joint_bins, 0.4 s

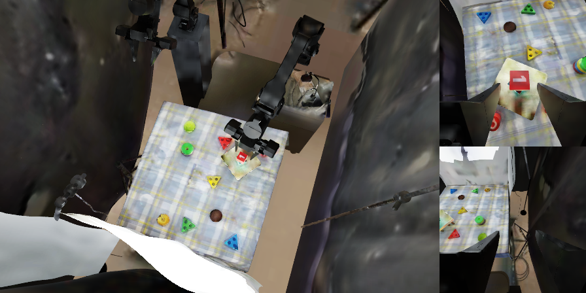R joints -1 70 74 -45 -1 -1, 351 -251 279, 76 1 -65, 1 -100 -1, 54. L joints -11 113 90 -32 1 1, 498 148 114, 56 -13 -82, -21 -98 1, 54. Camera 853 177 1327, -28 -9 -96, -32 95 0

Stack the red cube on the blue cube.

128 128 128 128 128 128 161 128 114 122 120 128 128 160
